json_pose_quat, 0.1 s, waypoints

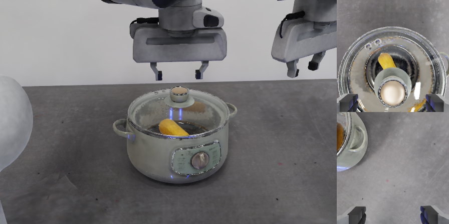R 340 -286 245, 0 0 -100, 51 -86 0, 59. L 370 -16 227, 1 0 -100, 0 -100 0, 76. Camera -318 59 506, 88 -7 -48, -7 -100 0
{"right": {"position": [0.340, -0.286, 0.245], "rotation": [0.002, -0.964, -0.265, 0.000], "gripper": 0.059}, "left": {"position": [0.370, -0.016, 0.227], "rotation": [0.001, 1.000, 0.001, 0.005], "gripper": 0.076}}

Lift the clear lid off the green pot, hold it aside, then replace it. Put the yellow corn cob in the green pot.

{"right": {"position": [0.341, -0.285, 0.245], "rotation": [0.002, -0.964, -0.264, 0.000]}, "left": {"position": [0.368, -0.016, 0.265], "rotation": [0.000, 1.000, 0.001, -0.003], "gripper": 0.078}}
